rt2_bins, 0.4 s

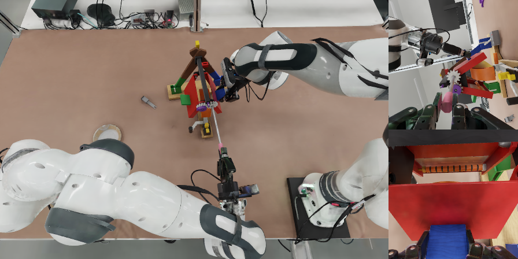R 407 -94 160, -7 49 -87, 98 18 3, 51. L 125 -80 219, 99 9 5, 3 19 -98, 16. Camera -53 19 934, 35 1 -94, 0 -100 -1

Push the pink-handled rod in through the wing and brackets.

0 127 129 128 128 128 128 223 136 130 128 128 128 128 255
